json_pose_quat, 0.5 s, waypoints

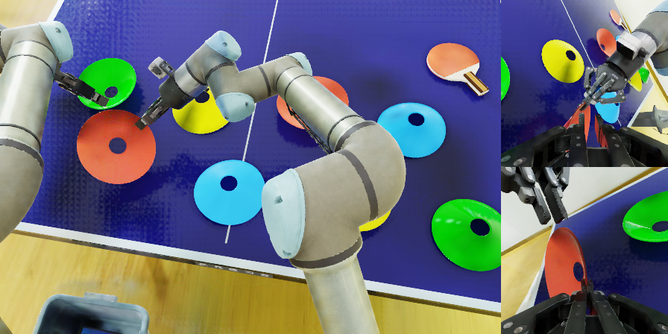R 596 333 128, -24 74 -62, 86 -15 -50, 3. L 602 409 218, -8 -69 -72, -55 -57 60, 18. Camera -3 24 1023, 47 3 -88, 1 -100 -3
{"right": {"position": [0.596, 0.333, 0.128], "rotation": [0.416, -0.747, -0.504, -0.123], "gripper": 0.003}, "left": {"position": [0.602, 0.409, 0.218], "rotation": [0.365, 0.884, -0.282, 0.073], "gripper": 0.018}}

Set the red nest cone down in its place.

{"right": {"position": [0.601, 0.337, 0.097], "rotation": [0.444, -0.819, -0.363, 0.004], "gripper": 0.000}, "left": {"position": [0.602, 0.409, 0.217], "rotation": [0.367, 0.884, -0.283, 0.070]}}
